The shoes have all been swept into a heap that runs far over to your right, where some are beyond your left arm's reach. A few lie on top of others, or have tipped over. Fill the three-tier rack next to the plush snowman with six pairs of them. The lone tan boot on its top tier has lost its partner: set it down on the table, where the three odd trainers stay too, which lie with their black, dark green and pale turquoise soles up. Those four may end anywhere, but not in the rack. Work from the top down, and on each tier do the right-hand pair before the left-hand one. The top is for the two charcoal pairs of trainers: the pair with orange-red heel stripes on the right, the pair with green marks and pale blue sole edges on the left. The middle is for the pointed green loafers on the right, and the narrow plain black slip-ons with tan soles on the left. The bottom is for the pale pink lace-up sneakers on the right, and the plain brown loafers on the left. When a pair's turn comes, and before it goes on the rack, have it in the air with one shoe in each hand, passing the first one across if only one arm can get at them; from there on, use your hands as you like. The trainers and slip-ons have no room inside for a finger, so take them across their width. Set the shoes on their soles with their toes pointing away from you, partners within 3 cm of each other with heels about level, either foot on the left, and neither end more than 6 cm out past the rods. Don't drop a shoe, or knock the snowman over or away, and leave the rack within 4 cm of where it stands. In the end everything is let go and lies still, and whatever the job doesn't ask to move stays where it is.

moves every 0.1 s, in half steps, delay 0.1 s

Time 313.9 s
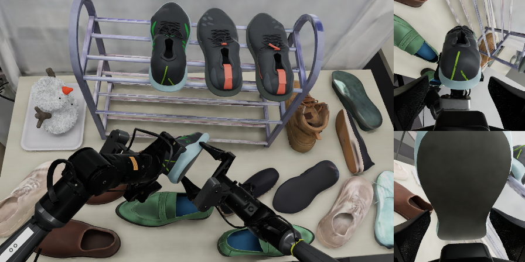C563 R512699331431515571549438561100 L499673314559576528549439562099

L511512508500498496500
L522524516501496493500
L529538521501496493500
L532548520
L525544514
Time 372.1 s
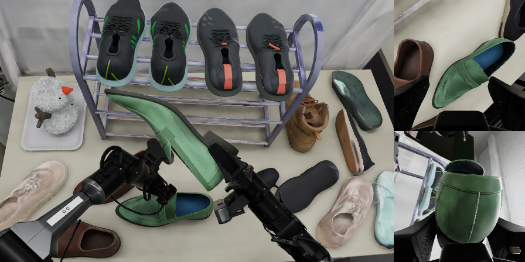C563 R520652322429472564495411455067 L491721319523597507571489430099

L534520487511548499500
L534520487511548499500
L532522488511548499500
L529522487513546498500
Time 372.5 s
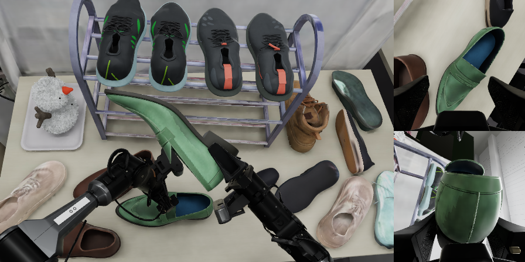C563 R520652322429472564495411455067 L496724316525597505549492413099

L529522487513546498500
L529520487512544496500
L526518489510538497500
L521514492508528498500
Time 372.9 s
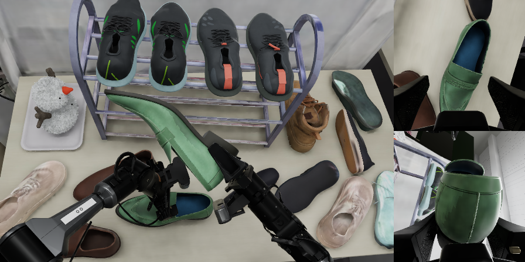C563 R520652322429472564495411455067 L500726314526596504526497403099

L518512495505522497500
L516512496505520497500
L516512496505522497500
L517512494507522496500
